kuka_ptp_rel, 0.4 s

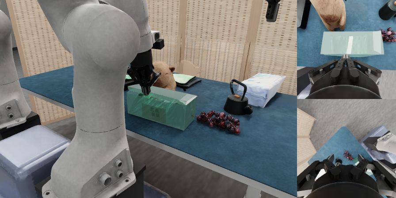R joints -23 -23 -19 -130 -8 107 50, 305 -560 364, -1 1 -100, -73 69 1, 85. L joints -8 13 -52 -137 44 145 -142, 270 -190 123, 26 1 -97, 3 -100 0, 2. Camera -301 -589 392, 76 52 -40, 56 -83 0

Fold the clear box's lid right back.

L: PTP_REL {A1 0.77, A2 -2.10, A3 -1.32, A4 -0.55, A5 -3.12, A6 -0.13, A7 2.03}
L: GRIP(0.1)
